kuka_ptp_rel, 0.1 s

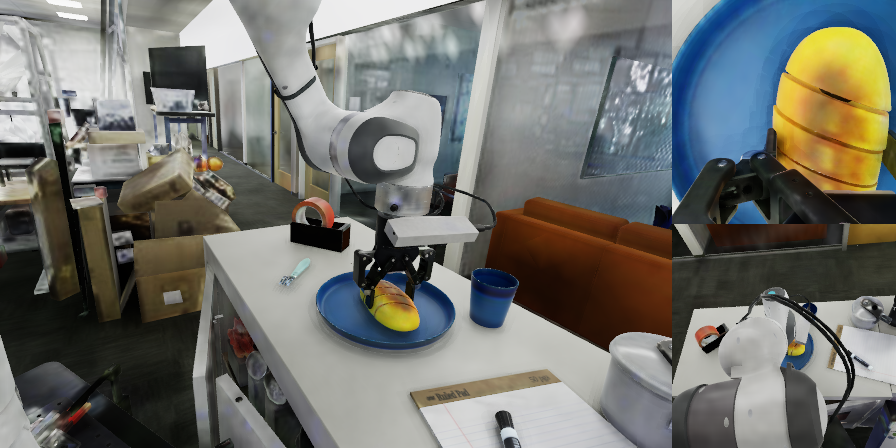R joints -16 17 -8 -127 4 142 -77, 498 -227 23, -2 1 -100, -74 67 2, 74. Camera -36 -402 349, 83 45 -32, 49 -87 5

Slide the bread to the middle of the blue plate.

PTP_REL {A1 0.04, A2 -0.06, A3 0.02, A4 -0.19, A5 -0.01, A6 0.12, A7 0.06}
GRIP(33.1)
